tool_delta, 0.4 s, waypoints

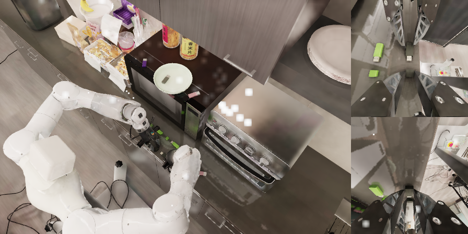R -41 1227 484, -39 85 36, -68 1 -74, 18. L -97 1231 532, 38 87 -33, -66 0 -75, 18. Camera 1242, 0 86 51, 100 0 0

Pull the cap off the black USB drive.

R501500502501500501515 L500500499499499500515
